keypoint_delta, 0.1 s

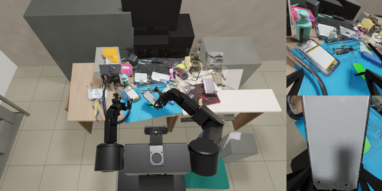R 82 1106 557, -60 80 -1, 46 35 82, 72. L -145 1071 576, 45 36 82, 88 -36 -32, 99. Camera 1207, -2 87 49, 100 2 0

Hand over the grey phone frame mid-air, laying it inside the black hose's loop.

R510506515492485533454469461 L492492522516483477542503491
